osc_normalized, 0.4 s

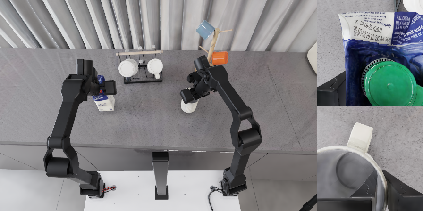R 396 -173 101, 26 12 -96, 40 -92 -1, 4. L 392 284 176, 58 3 -81, 5 -100 0, 55. Camera -136 3 870, 53 1 -85, -1 -100 -2

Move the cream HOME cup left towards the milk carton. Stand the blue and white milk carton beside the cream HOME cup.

[-0.007, 0.018, 0.004, -0.001, -0.001, -0.005, 1.00, 0.000, -0.010, 0.008, -0.014, -0.001, -0.021, -0.16]
